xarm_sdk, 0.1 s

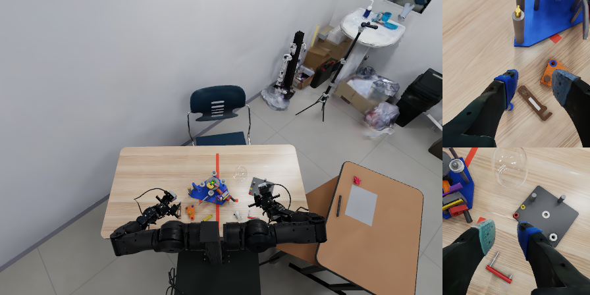R 262 -215 208, 73 25 -64, 33 -95 0, 20. L 249 213 131, 58 -50 -65, -66 -75 -1, 33. Camera -172 -30 1359, 53 0 -85, -1 -100 -1
right.set_servo_cartesian([262.1, -215.4, 208.4, 180.0, -50.4, 19.0])
right.set_gripper_position(185)
left.set_servo_cartesian([249.3, 212.9, 130.8, -178.9, -49.6, -42.4])
left.set_gripper_position(303)

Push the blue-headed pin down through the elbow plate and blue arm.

right.set_servo_cartesian([262.2, -215.6, 208.4, 179.9, -50.4, 18.9])
right.set_gripper_position(191)
left.set_servo_cartesian([234.0, 238.1, 120.4, -179.7, -51.5, -41.9])
left.set_gripper_position(314)
